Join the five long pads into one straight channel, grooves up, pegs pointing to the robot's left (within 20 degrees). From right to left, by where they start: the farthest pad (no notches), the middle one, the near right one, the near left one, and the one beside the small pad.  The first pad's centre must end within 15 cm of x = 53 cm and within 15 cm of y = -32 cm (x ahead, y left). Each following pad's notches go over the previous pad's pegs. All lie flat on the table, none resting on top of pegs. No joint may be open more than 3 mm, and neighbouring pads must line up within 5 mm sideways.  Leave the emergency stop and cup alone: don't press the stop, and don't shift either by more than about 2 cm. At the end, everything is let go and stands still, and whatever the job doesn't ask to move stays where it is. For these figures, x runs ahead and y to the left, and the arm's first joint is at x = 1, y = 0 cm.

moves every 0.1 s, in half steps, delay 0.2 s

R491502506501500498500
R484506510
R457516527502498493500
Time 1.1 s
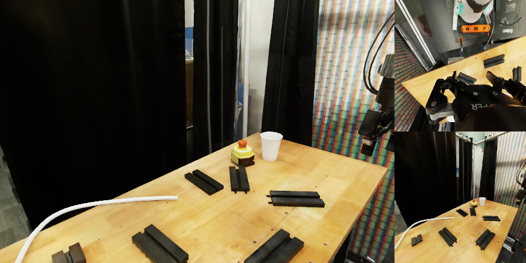C520 R601567373488599497409488461085e637483259

R433524544502498493500
R399536565502496491500
R375544579500496492500
R359548593498494492500
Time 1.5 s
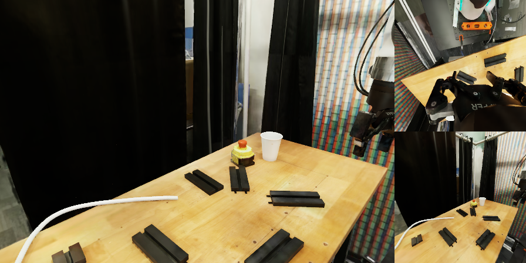C520 R595570377491600500409491459085e635480266

R350550602496494493500
R347554606496492493500
R346556609496492493500
R346556611496492493500
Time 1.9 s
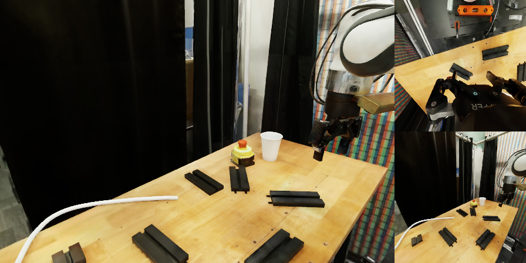C520 R576576388494600501411495454085e627472284

R344556611497492495500
R343554612499492494500
R342556610499492494500
R340556610499492496500
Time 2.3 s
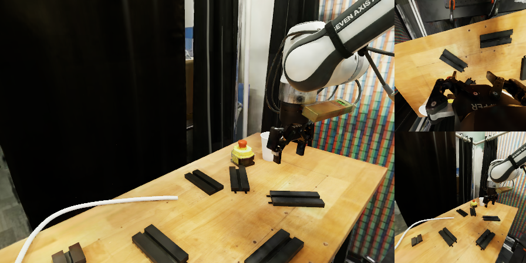C520 R555584401498600501414499449085e613469307

R342556610500492498500
R343556614500492498500
R343556614500492498500
R346562611500492498500
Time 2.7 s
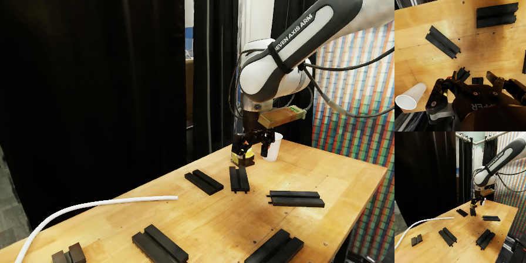C520 R537591412500600500417500445085e599473324

R350568608498492499500
R366578598497494497500
R378584590497496497500
R410580570
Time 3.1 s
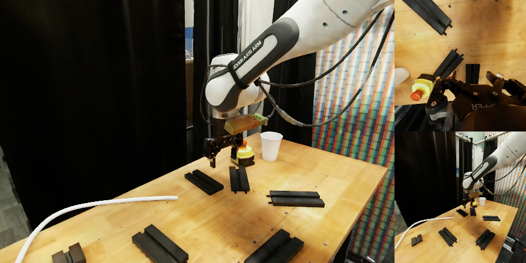C520 R516600426498600501420499440085e585484340

R435574553
R461554535
R477538522
R487520516
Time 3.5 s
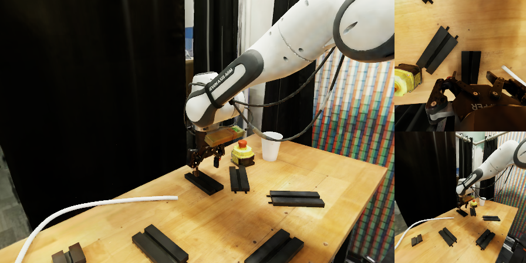C520 R503614435498600500421499439085e575498351

R490510511
R492500510
R494496508
R494496508
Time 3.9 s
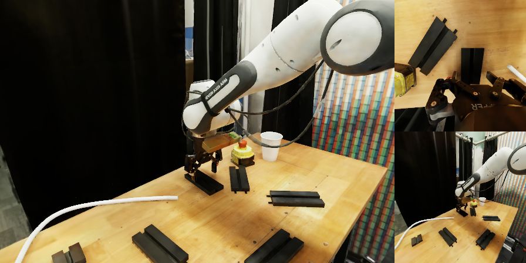C520 R502618436499600499421499439085e573502353

R496496507
R496496507
R496496507
R495496505
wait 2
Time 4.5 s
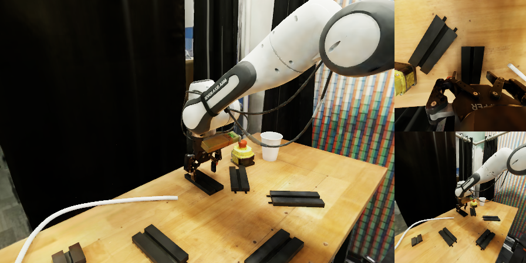C520 R501617437499600500420499439085e573503353

hold
hold
hold
hold
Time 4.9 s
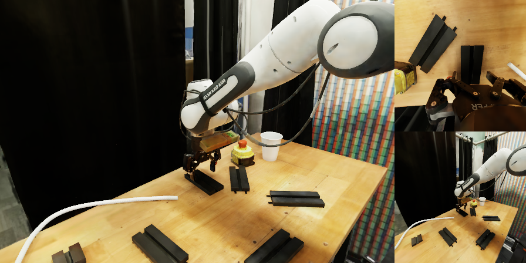C520 R501617437500600500420500440085e572503353

hold
R500508498
R495516497
R495522497
R493526498
R494524500
R493520504
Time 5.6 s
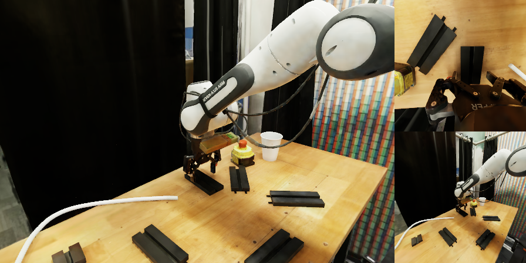C520 R501619436501600499420500440085e572504354

R493516506
R492514508
R492510508
R492506508
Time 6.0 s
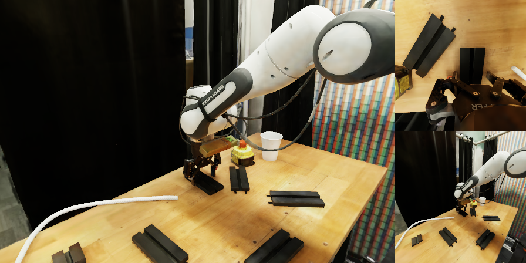C520 R501622435502600498420500439085e571505354

R492504508
R492502508
R493502506505498503460
R497504503502498501460
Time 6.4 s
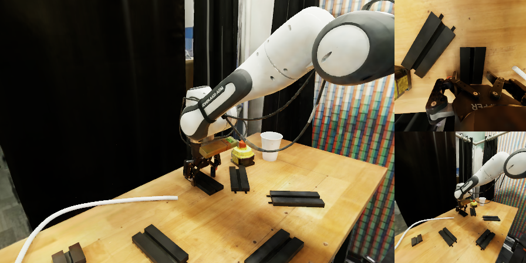C520 R501622436501600498420500439085e571506355

R500504500500498500460
R501502498500498500460
R501500498500500500460
R501498498500500500460
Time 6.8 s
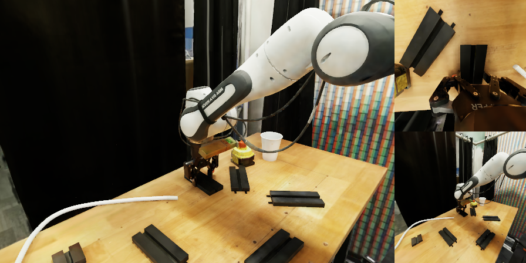C520 R500623436500600500421500439064e571506355

R501498498500500500460
R501496498
R501492498
R501490498
R501478498
R501468498
R512436497500496500490
R523406494500492500490
R577406487498480499490
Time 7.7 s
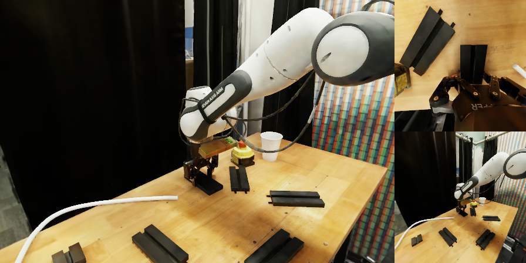C520 R499622437500600500421500439064e572505354

R634418475495468497490
R683446464495456495490
R708468456495448497490
R710482451496440499490
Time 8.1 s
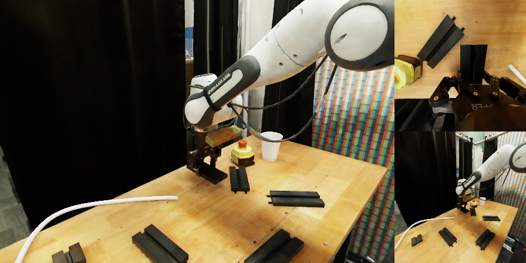C520 R510612439500600501428501430064e578497352

R704486449498434500490
R697486457498428500490
R693484466499426502490
R688482484500424502490
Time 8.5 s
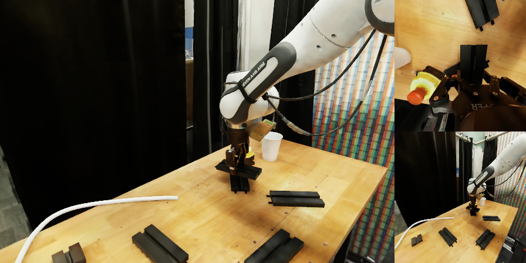C520 R540612437501600500452500412064e590487348

R683484499500422502490
R676484520500422502490
R669486534500422502490
R660488555500424502490
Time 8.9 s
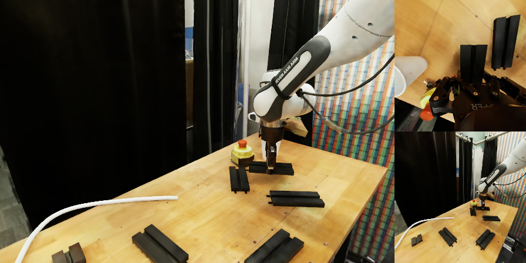C520 R568612439501600499488500401064e601482346

R653490569501428504490
R647492583499432504490
R642496596499434502490
R632508599497442503490
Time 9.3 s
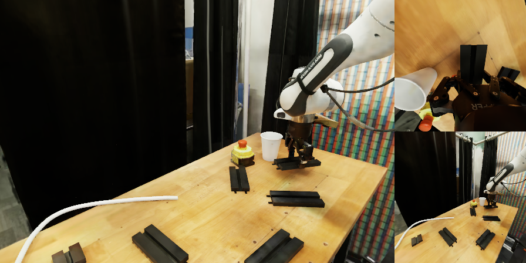C520 R590611447502600501520500402064e609483348

R623518597494448501490
R592534578494460501490
R564546558493470504490
R529546534493480504490
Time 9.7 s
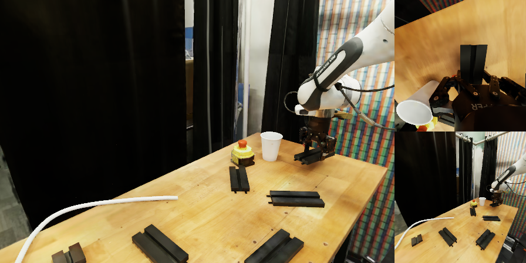C520 R614612462502600503548501412064e616488355

R509542518495486503490
R498526509495490503490
R496514507497494503490
R500506506
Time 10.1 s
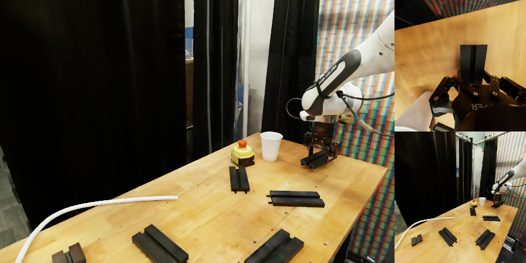C520 R618620465501600500554500416064e618494361

R501502506
R503502505
R503504505
R503504505
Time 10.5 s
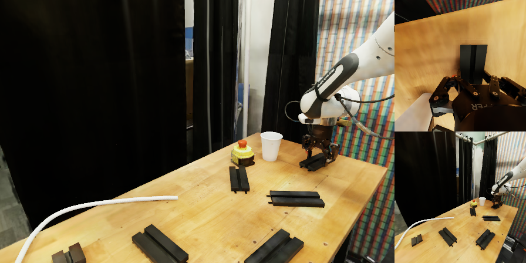C520 R618622465501600500554500416064e618496363

R503502505
R504498507500496502521
R502496508500496502521
R502496508500496502521
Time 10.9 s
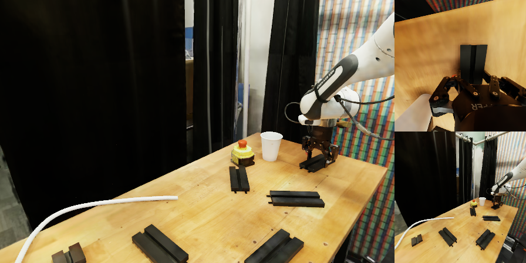C520 R618623465501600499554499416064e619496363

R501496506500498502514
R502498501500498502505
hold
hold
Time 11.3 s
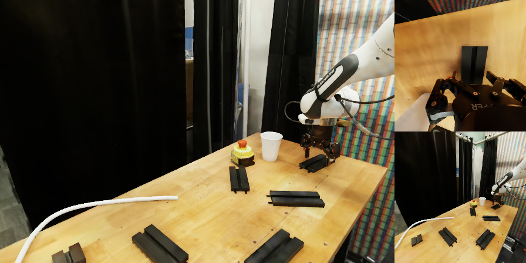C520 R618622466500600500555500417085e619496363

hold
hold
hold
hold
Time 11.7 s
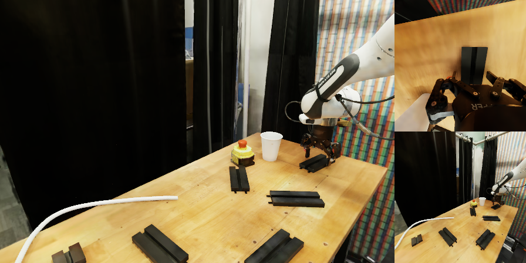C520 R618622466500600500556500417085e619496363

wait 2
R500490498
R500478498
R495446495500498500500
R487416491498496500500
R449408459498486499500
R410412428496476499500
R376438399496462499500
R362462376495454497500
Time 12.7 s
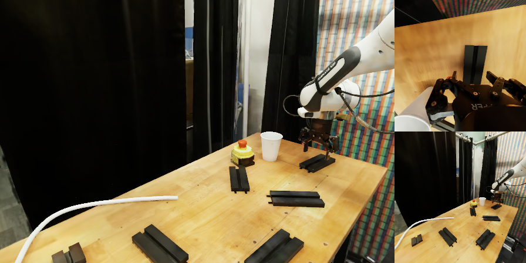C520 R613613466499600502560502420085e618492359

R360478368497448495500
R366486369499444494500
R367486383503440495500
R366486394503438497500
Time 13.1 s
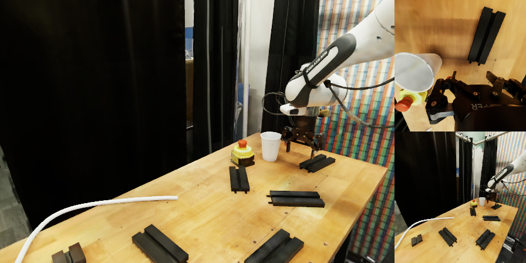C520 R588609452498600498578500437085e612485352

R361486415505440497500
R358486435505440497500
R355488475505444497500
R354492510505448497500
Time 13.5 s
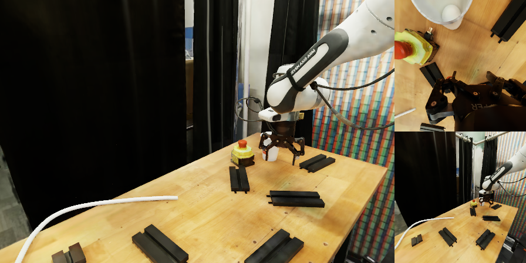C520 R565608439498600498593501464085e607482347

R363508545503458497500
R370528566499464496500
R406552563497478495500
R435568553497488495500
